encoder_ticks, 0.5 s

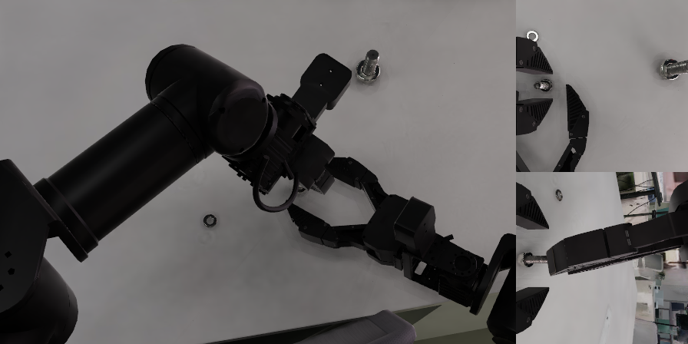R joints -19 -52 63 -99 -42 -12 -3, 474 -65 32, 67 68 -29, 71 -70 0, 72. L joints -85 11 -88 -68 112 70 32, 482 -63 71, 15 -17 -97, -74 -67 1, 31. Camera 158 59 1033, 33 -6 -94, -17 -98 0
1832,1457,2763,921,1565,1907,2017,72,1085,2175,1045,1271,3325,2843,2408,31

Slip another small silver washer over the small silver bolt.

1832,1457,2763,921,1565,1907,2017,34,1088,2304,1048,1128,3448,2836,2536,32
